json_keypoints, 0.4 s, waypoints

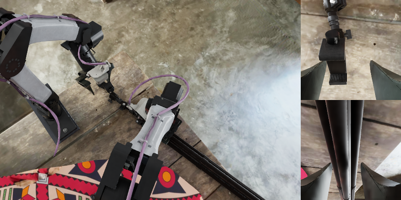R 281 -105 44, 1 -1 -100, 97 25 1, 44. L 192 185 65, -4 -74 -67, -99 -6 12, 69. Camera 133 -187 893, 20 25 -95, 79 -62 0
{"right": {"points": [279.7, -103.9, 164.3, 250.3, -112.8, 43.9, 312.1, -96.6, 44.6]}, "left": {"points": [196.3, 273.5, 146.4, 147.9, 182.1, 71.0, 236.3, 187.8, 60.0]}}

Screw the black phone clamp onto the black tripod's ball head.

{"right": {"points": [278.9, -104.5, 215.8, 247.7, -114.2, 95.9, 310.8, -97.6, 95.8]}, "left": {"points": [216.3, 301.8, 195.9, 171.9, 212.9, 114.9, 261.7, 218.0, 110.2]}}
